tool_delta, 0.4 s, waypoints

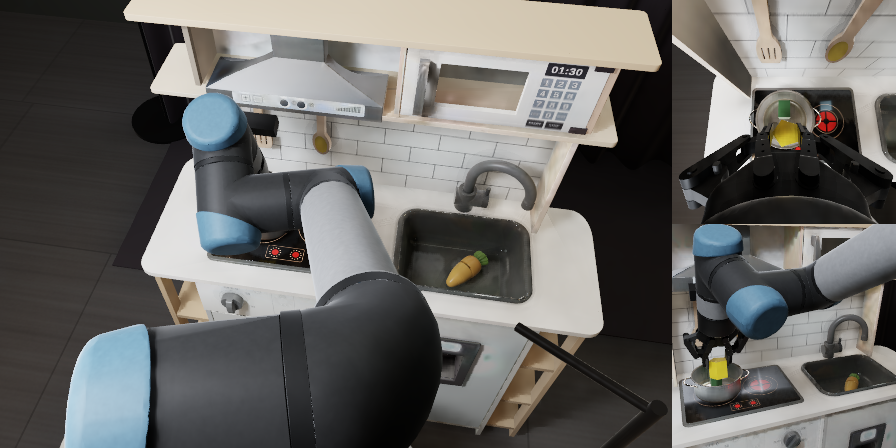R -132 749 661, 6 92 39, 99 0 -16, 36. Camera 856, 0 78 62, 100 0 0

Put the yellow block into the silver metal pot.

R487500551500500499514
